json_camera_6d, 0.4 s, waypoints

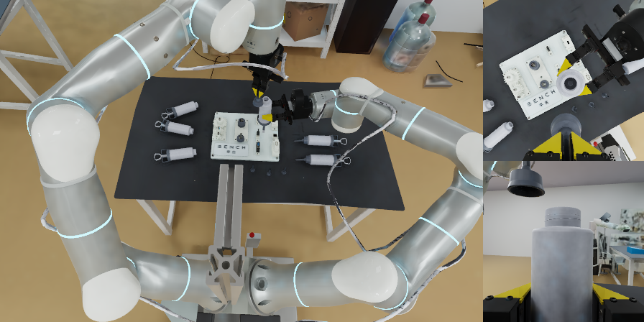R 86 -182 1018, -99 12 -4, -12 -86 49, 43. L 57 -218 874, -3 49 87, 85 47 -24, 6. Camera 1034, 3 -49 -87
{"right": {"position": [0.086, -0.182, 1.018], "rotation": [-0.020, -0.495, -0.869, -0.123, -0.861, 0.494], "gripper": 0.043}, "left": {"position": [0.057, -0.218, 0.874], "rotation": [0.526, -0.731, 0.434, 0.850, 0.470, -0.239], "gripper": 0.006}}

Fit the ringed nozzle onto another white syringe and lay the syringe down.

{"right": {"position": [0.078, -0.184, 1.014], "rotation": [0.014, -0.492, -0.871, -0.133, -0.864, 0.486], "gripper": 0.028}, "left": {"position": [0.066, -0.232, 0.879], "rotation": [0.523, -0.732, 0.436, 0.852, 0.467, -0.238], "gripper": 0.000}}
